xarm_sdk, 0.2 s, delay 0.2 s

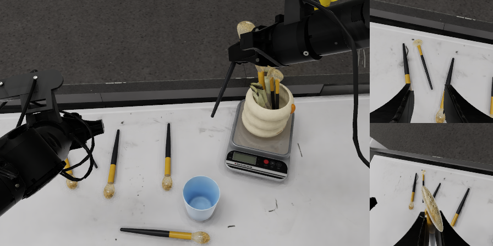R 405 -104 349, 44 66 -60, 43 -75 -51, 6. L 351 186 238, 67 13 -73, 20 -98 0, 29. Camera 8 -8 717, 59 -2 -81, -4 -100 0
right.set_servo_cartesian([404.6, -103.6, 349.0, -140.1, -37.9, 2.4])
right.set_gripper_position(55)
left.set_servo_cartesian([350.9, 186.3, 238.4, 179.7, -43.3, 11.7])
left.set_gripper_position(244)

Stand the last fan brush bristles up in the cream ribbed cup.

right.set_servo_cartesian([423.7, -143.9, 373.2, -148.5, -46.8, 5.0])
right.set_gripper_position(0)
left.set_servo_cartesian([390.9, 195.6, 197.1, 179.2, -35.3, 18.0])
left.set_gripper_position(253)
